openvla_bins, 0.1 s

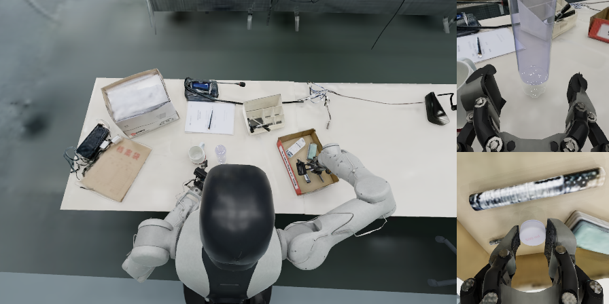R 468 91 1268, -4 31 95, -12 -94 31, 32. L -72 75 1204, 53 -79 31, 85 50 -17, 84. Camera 1277, 0 -31 -95

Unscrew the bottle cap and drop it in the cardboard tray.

128 129 132 128 128 128 0 128 128 128 128 128 128 180
